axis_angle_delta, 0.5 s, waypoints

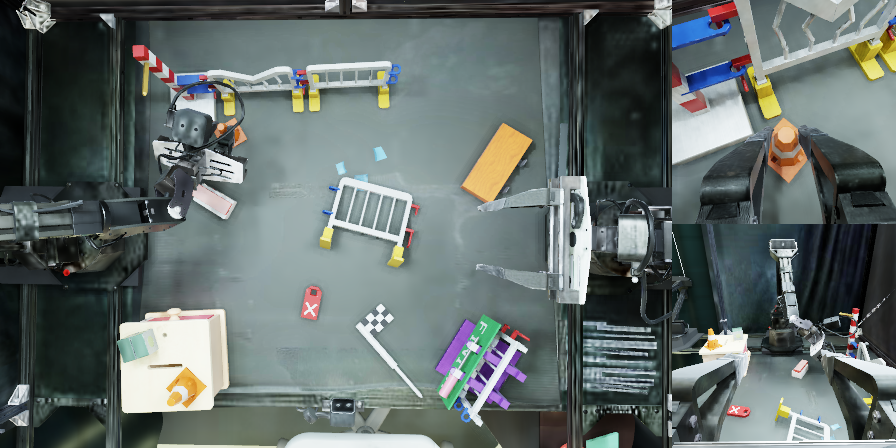R 2 -177 304, 2 100 3, 100 -2 -2, 63. L 194 217 57, 75 -19 -64, -26 -97 -2, 18. Camera 8 -8 853, 2 3 -100, 0 -100 -3

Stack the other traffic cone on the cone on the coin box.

right position: 0.0 0.0 0.0; rotation: 0.94 0.33 0.03 0.1
left position: -4.0 -4.2 6.6; rotation: -0.25 -0.21 -0.94 7.9; gripper: 0.0
